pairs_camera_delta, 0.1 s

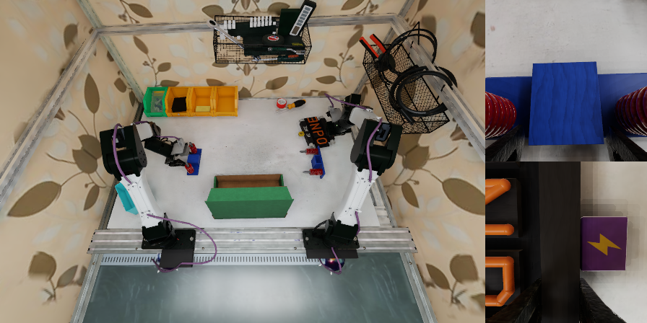R 429 -141 990, -3 16 99, 99 -16 5, 24. L -259 -11 949, 69 37 62, -6 89 -45, 59. Camera 840, -4 -48 -87

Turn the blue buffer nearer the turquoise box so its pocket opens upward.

R: position x=+0 y=+0 z=+0 grip=-24 | L: position x=+6 y=-1 z=-3 rotation rx=-1.5 ry=+1.5 rz=-2.5 grip=+1
